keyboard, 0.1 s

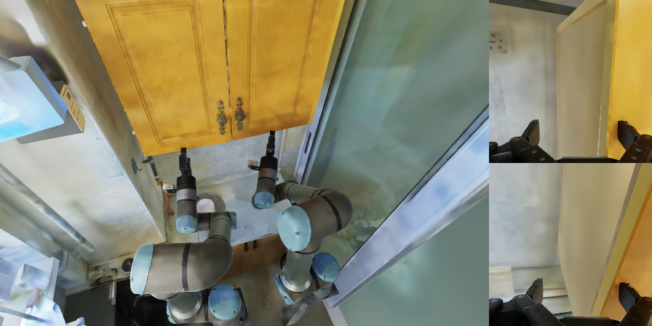R 123 781 816, 15 -27 95, -4 -96 -26, 86. L -247 781 714, -12 -25 96, 4 -97 -25, 88. Camera 1470, 0 76 65, 100 0 0

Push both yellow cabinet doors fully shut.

R> x1 L> w1
